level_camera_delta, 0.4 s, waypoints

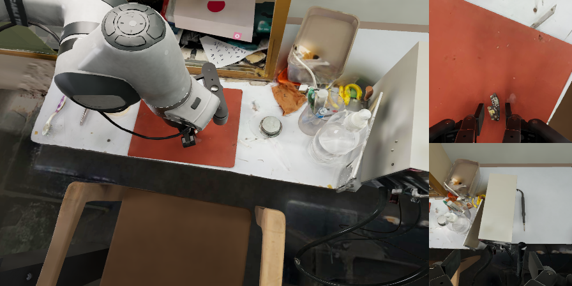R 328 213 17, 8 88 46, 98 2 -19, 89. L -120 572 209, 0 100 -1, 24 -1 -97, 31. Camera 594, -10 95 29, 99 10 0

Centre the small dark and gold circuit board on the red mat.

R500500500500500500501 L501507501500500500501
